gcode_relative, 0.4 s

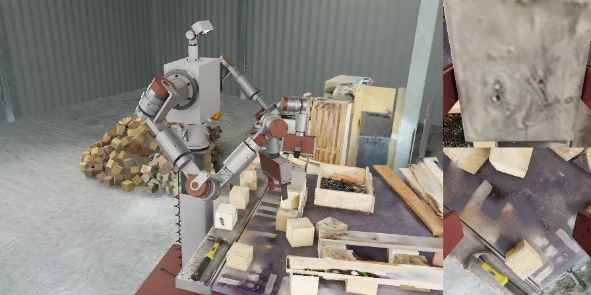R 472 -320 265, 13 12 -98, 68 -73 0, 84. L 502 -4 238, -1 -17 -99, -100 4 0, 80. Base. Head 0 57. Camera 684 -1696 950, -29 89 -34, 95 31 0

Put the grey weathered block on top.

T2 G91 G1 X0.4 Y0.7 Z1.9 A0.1 B-0.1 C-0.1 S84.0
